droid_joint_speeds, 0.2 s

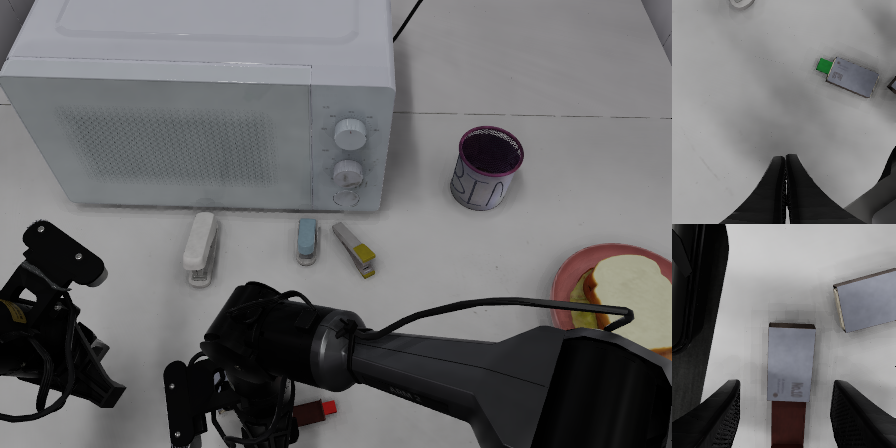R joints 63 124 -91 -3 60 -40, 193 71 51, 0 2 -100, 97 25 0, 49. L joints -12 67 -38 -10 49 30, 222 235 156, 29 -19 -94, -56 -83 0, 0. Camera 5 6 708, 56 -1 -83, 1 -100 2

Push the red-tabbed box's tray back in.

[-0.03, 0.12, 0.03, 0.00, -0.15, -0.02, 0.50, 0.00, 0.00, 0.00, 0.00, 0.00, 0.00, 1.00]
